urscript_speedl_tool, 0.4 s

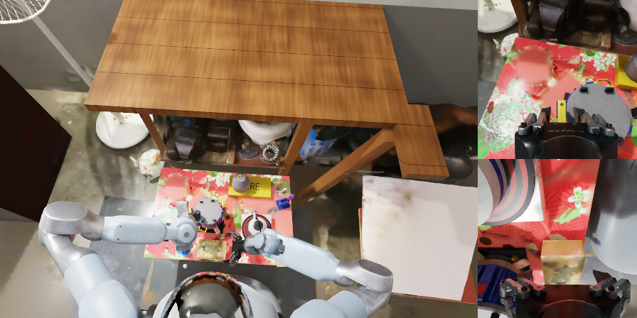R -42 1294 196, -61 79 5, -7 0 -100, 103. L -184 1215 343, -5 87 48, 99 -1 11, 41. Camera 1362, 2 89 45, 100 -2 0

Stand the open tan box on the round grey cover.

speedl(in_tool([0.005, 0.002, 0.019, 0.00, 0.00, 0.00]), a=5) # right
rq_move(0) # right
speedl(in_tool([0.000, -0.001, -0.025, 0.00, 0.01, 0.00]), a=5) # left
rq_move(152) # left
